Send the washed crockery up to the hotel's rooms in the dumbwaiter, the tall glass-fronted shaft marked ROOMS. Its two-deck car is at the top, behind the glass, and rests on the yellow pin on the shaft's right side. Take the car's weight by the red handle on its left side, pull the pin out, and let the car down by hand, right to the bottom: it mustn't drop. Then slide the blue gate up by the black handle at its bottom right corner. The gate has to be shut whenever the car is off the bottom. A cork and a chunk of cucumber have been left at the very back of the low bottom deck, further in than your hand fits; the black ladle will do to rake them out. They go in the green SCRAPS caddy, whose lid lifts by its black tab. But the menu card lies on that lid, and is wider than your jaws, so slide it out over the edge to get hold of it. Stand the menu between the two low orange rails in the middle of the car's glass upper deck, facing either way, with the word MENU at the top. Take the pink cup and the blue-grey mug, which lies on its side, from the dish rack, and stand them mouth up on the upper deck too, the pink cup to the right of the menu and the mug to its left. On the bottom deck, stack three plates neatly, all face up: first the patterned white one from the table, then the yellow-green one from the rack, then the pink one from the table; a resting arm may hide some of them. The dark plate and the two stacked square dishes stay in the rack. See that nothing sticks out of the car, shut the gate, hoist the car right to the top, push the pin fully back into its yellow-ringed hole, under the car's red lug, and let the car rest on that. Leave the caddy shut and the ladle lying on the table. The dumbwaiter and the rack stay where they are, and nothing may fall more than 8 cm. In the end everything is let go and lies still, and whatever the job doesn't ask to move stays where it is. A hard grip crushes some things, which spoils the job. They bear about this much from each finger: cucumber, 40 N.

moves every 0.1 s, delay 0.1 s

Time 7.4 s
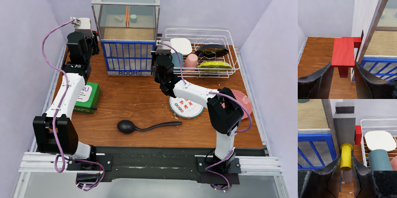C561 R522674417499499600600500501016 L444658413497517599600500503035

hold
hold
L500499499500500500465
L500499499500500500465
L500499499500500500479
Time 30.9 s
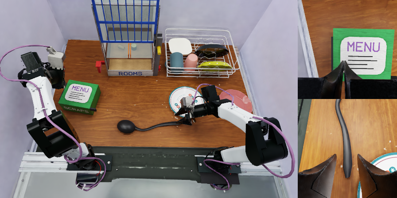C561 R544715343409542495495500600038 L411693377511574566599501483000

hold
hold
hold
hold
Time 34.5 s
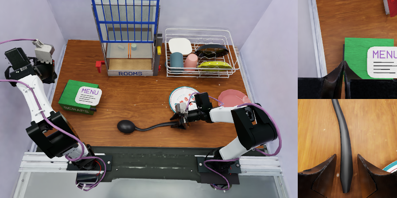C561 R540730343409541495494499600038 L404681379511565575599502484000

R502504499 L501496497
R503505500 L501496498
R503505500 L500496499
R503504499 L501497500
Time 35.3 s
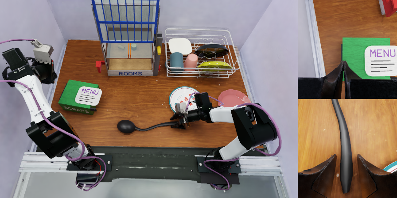C561 R540730343409541495494499600038 L405680379514563576598500482000

R502504499499500498462
R502504499499500498462
R502503499499500498476
R503504499499500498479
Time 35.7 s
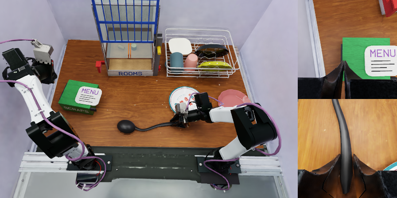C561 R540730343409541494494500600022 L405680379514563576598500482000

R503504500499500498479
R503504500499500498479
R503499495496500498490
R504495490493500499490
R505482489492501499490
R506470489490502499490
R507456494490506495490
R505443504492509493490
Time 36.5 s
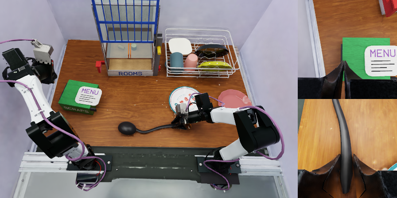C561 R542728339410544492495506600022 L405680379514563576598500482000

R498436508493512488490
R493436506492514483490
R488444502489517478490
R487451502488521475490
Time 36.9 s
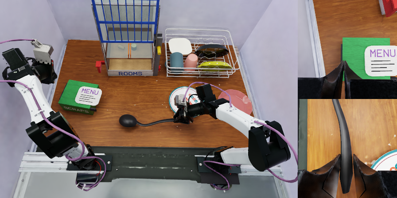C561 R540712342419559499507510599022 L405680379514563576598500482000

R486454507492529476490
R485453510498535478490
R483456509503540484490
R481456509508544489490
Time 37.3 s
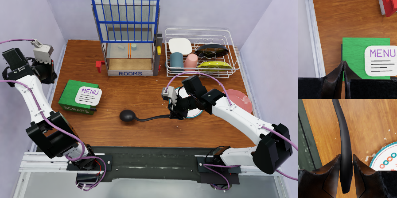C561 R534701342439578513531508595022 L405680379514563576598500482000

R479460509512546495490
R477461511515547500490
R473466513518547506490
R470469515520547511490
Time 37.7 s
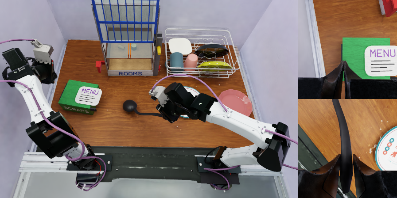C561 R527697339455582536557495582022 L405680379514563576598500482000

R463474515522545518490
R455474516525543525490
R454477516527538533490
R457479515528535538490
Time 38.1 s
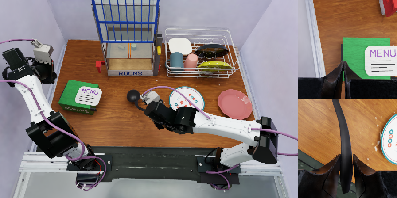C561 R518699337471573562580483558022 L405680379513564576598500483000

R466491517525528534490
R473503519521524528490
R482500527515519521490
R489491533511515517490
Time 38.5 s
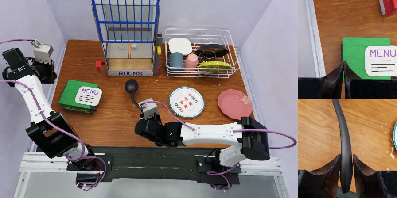C561 R510708339476553581593488535022 L405680379513564576598500483000

R492478528509511516490
R493472523507508515490
R495476516506506511490
R496479511505504509490
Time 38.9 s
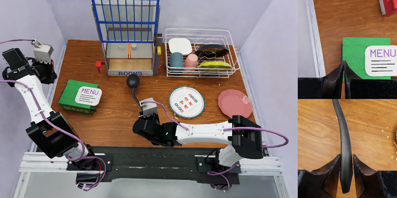C561 R509707343476548584595493530022 L405680379513564576598500483000

R497480510505504508490
R498481510505504508490
R499482509504504507490
R500485507503503506490
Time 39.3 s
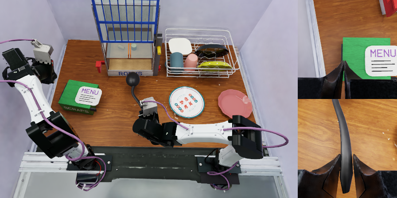C561 R508706344477546586596495529022 L405680379513564576598500483000

R500488504502502504490
R499490501501501503490
R499493499
R499497499
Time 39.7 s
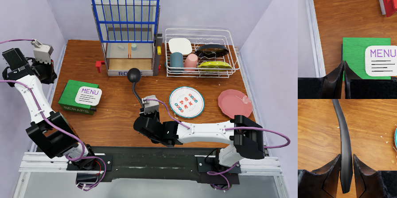C561 R508703346477543588597498526022 L405680379513563576598500483000

R498499499
R498499499
R498499499
R498499499
R498499499
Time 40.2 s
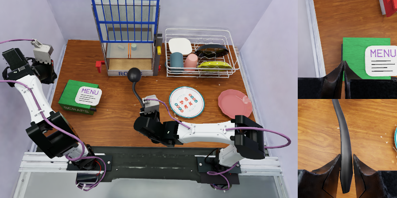C561 R508702346477542588597499526022 L405680379513563576598500483000

R498499499
R498499499
hold
hold
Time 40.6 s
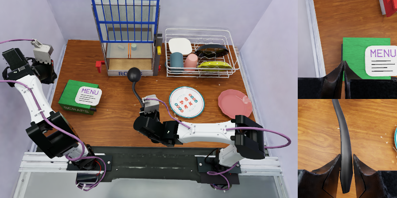C561 R508702346477542588597499526022 L405680379513563576598500483000

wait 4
R500509500498499499490
R500517501497499498490
R500516501497499498490
R500516501497499498490
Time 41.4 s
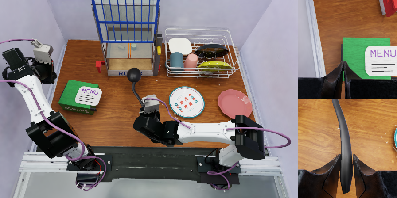C561 R508702346477543587597499526022 L405680379513563576598500483000

R500515501498499498490
R500514500498499498490
R500513500
R500513500
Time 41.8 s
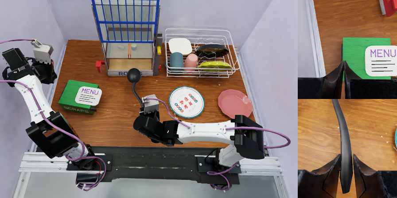C561 R508703346477543587597499526022 L405680379513563576598500483000

R494503511502497501490
R488491522506496505490
R490492534507496504490
R492497541508496502490
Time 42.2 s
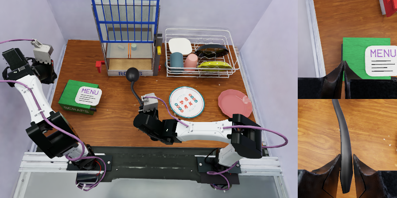C561 R506702351475541588596502527022 L405680379513563576598500483000

R495506543506496499490
R497511543505496497490
R496507542504496497490
R494502543504495498490
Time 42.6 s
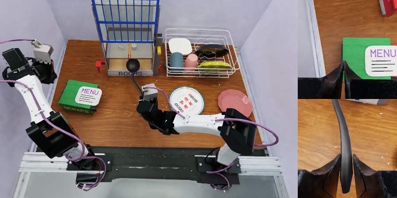C561 R507706366477538589597499526022 L405680379513563576598500483000

R491495544504495499490
R487486547505495502490
R485480547505496503490
R485479546505496504490
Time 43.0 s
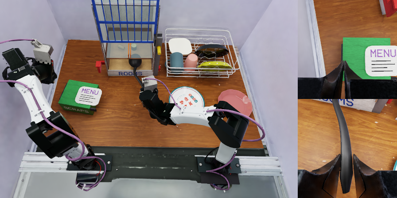C561 R508709380478539589597496526022 L405680379513563576598500483000

R486482543504496503490
R488486541504495502490
R489490539502495501490
R491492537501496500490
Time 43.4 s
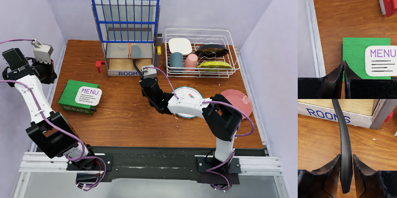C561 R507708393478538590597497525022 L405680379513563576598500483000

R492491534500497500490
R494491529498497500490
R495491519497497499490
R496490511497497500490
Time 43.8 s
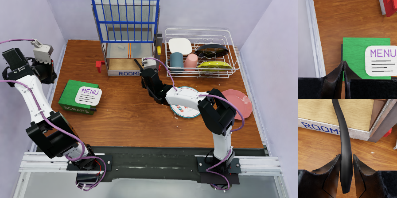C561 R507707402478539589597498525022 L405680379513563576598500483000

R495492504498497500490
R495493500499497500490
R494494500
R494492501
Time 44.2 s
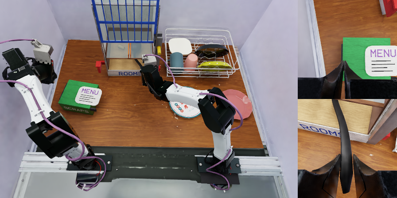C561 R507707404478542588597498526022 L405680379513563576598500483000

R494491501
R494490502
R495491502
R496494501
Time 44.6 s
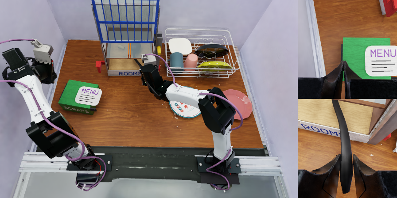C561 R506706404477541588596498526022 L405680379513563576598500483000

R498497500
hold
hold
hold
R502504497496502498490
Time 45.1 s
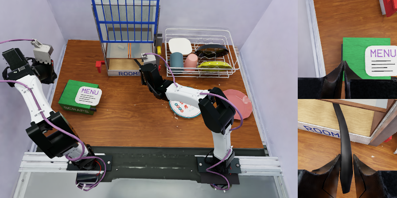C561 R506705404476541588596499527022 L405680379513563576598500483000

R503508494493504496490
R499507494491506496490
R497507494490508497490
R496508494489509498490
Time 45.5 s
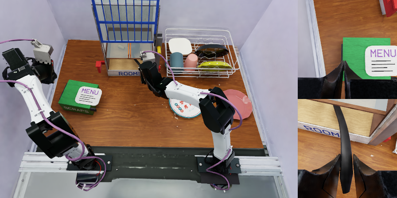C561 R505704405478546586597498525022 L405680379513563576598500483000

R495509491489509498490
R496509491489509498490
R496508491489509497490
R497509491490508497490
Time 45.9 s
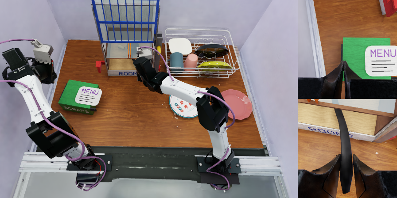C561 R501703405482553583598500521022 L405680379513563576598500483000

R498509490490508498490
R503510484490507497490
R507510479490506497490
R508506474491505497490
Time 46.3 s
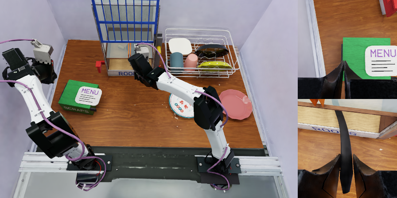C561 R499701404484557581598502517022 L405680379513563576598500483000

R507503471492505498490
R507500463494504498490
R509495456496503499490
R512493450497503499490
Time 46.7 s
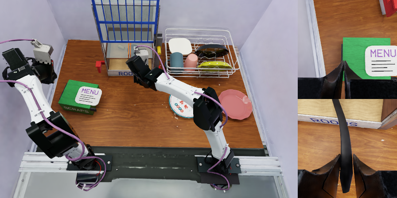C561 R499703398487562577599502515022 L405680379513563576598500483000

R515493446497503498490
R515494450498504499490
R516497454499504498490
R517499461500505498490
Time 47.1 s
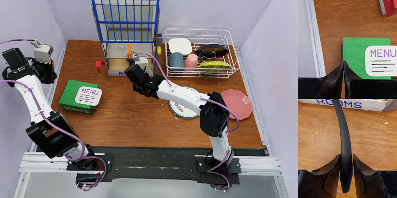C561 R499702383485564575598503517022 L405680379513563576598500483000

R516499466500505498490
R515500471500505498490
R516501473500504498490
R516500477501504498490
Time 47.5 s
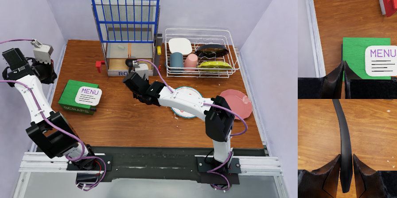C561 R499701375485564575598503517022 L405680379513564576598500483000

R515499479501504498490
R511495485505505500490
R509491489508506501490
R510492491513506502490
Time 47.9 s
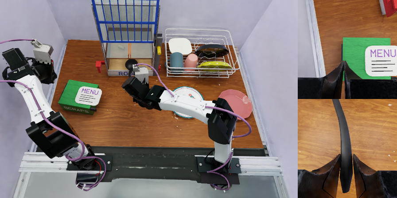C561 R499702371485564576598503517022 L405680379513564576598500483000

R509491493517506503490
R510490494520506504490
R509488496522506504490
R511491495520505502490
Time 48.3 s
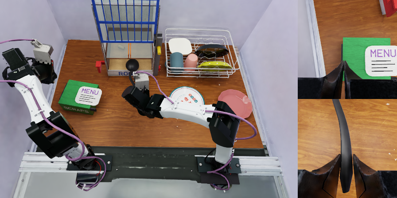C561 R499704367485554583599501517022 L405680379513564576598500483000

R515496493518504500490
R507495496514504499490
R499493500511504499490
R484489506509504500490
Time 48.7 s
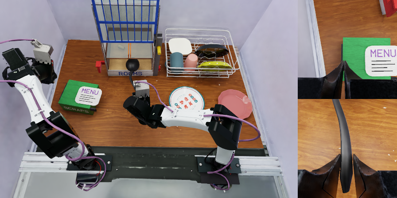C561 R499705365485545588598499517022 L405680379513564576598500483000

R474492510508504500490
R466496512506503500490
R464499511505503499490
R467498517506502500490
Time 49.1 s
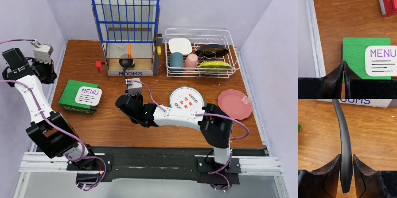C561 R488703368484541590598501518022 L405680379513564576598500483000

R469497523506502500490
R484502533506502498490
R494505542505503497490
R504506549504503497490
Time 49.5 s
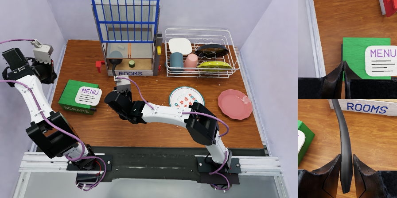C561 R478703373482538591598501519022 L405680379513564576598500483000

R506505552503503497490
R504503548502501498490
R499502542
R500505537499499499490
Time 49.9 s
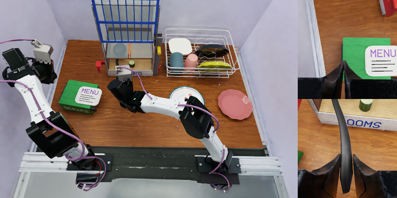C561 R480705389486536592599498515022 L405680379513564576598500483000

R501509535497500498490
R503507525495501498490
R505506515493501498490
R505505505493500498490
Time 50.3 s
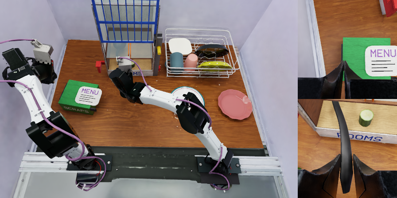C561 R480704401486537592599499515022 L405680379513564576598500483000

R503503501494500499490
R502506500495501499490
R504509500496502499490
R505511500497502499490
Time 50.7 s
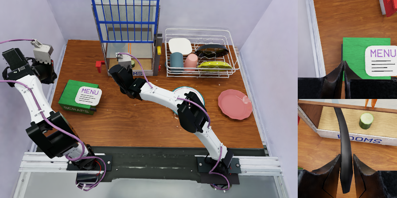C561 R479702401485540590599500517022 L405680379513564576598500483000

R506512500497502499490
R506511501498502499490
R506511501498502499490
R505510501
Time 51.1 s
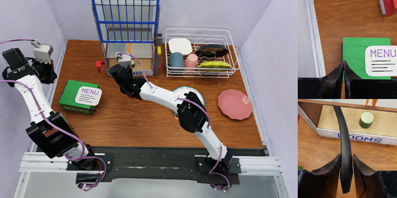C561 R479703401485541590599499516022 L405680379513564576598500483000

R504509500
R503508499
R502505498
R502503499
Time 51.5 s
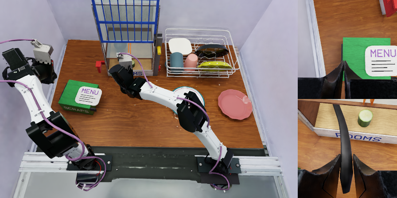C561 R480704402486542590599500515022 L405680379513564576598500483000

R502502499
R501502499
hold
hold
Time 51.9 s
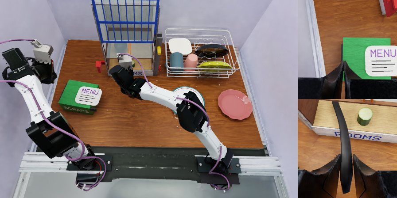C561 R481705402487543589599499515022 L405680379513564576598500483000

hold
R503503497497500498490
R505507495493500496490
R505505496490500497490
R502498499490499498490
R499491503491499501490
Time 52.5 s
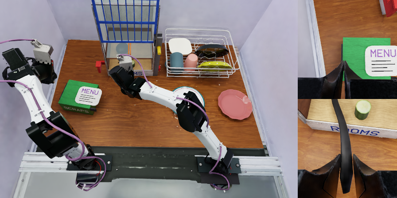C561 R482708400489549587599496515022 L405680379513564576598500483000

R500491503491499501490
R499492502491499501490
R498494501492499501490
R498498498492499501490
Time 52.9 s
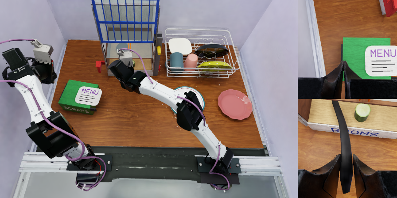C561 R482705402489554583599498515022 L405680379513564576598500483000

R500502496492499501490
R502503490491500501490
R503506484490500500490
R501501480491500500490
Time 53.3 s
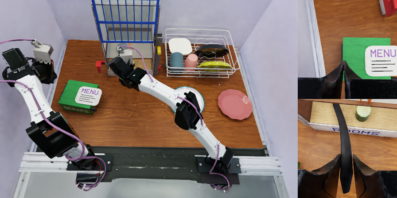C561 R482704402489557581599500514022 L405680379513564576598500483000

R499496477492500501490
R497492470494499502490
R496491464495499502490
R496491454495498501490
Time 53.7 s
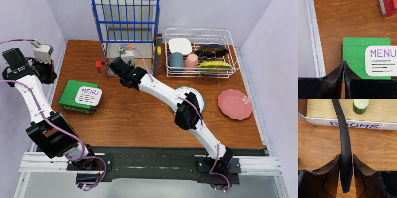C561 R483706398491561578599500511022 L405680379513564576598500483000

R495483449497498502490
R495476449499499503490
R496473451500499504490
R499474460501500504490
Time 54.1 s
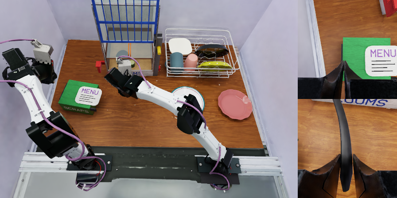C561 R481709385490566575599498514022 L405680379513564576598500483000

R502476468502501503490
R503476474503502503490
R504477477503502503490
R504477479503502503490
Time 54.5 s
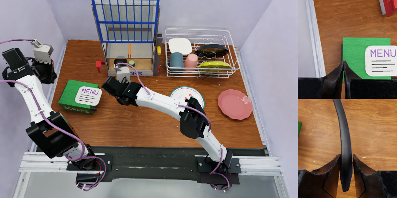C561 R481709375490567574599499515022 L405680379513564576598500483000

R503476481503501503490
R500473486505501505490
R499470490507502506490
R498469493510502506490
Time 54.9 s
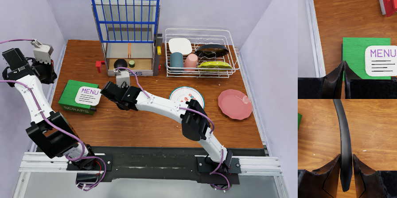C561 R481709370490567574599498515022 L405680379513564576598500483000

R496467495514502508490
R496467496517502508490
R496466496520502508490
R495463498521502509490
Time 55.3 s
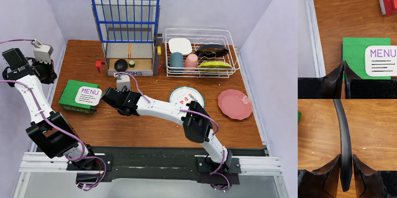C561 R481710367490562578599498514022 L405680379513564576598500483000

R495462499522502509490
R500467498521502506490
R505473495519502503490
R509475487514502501490
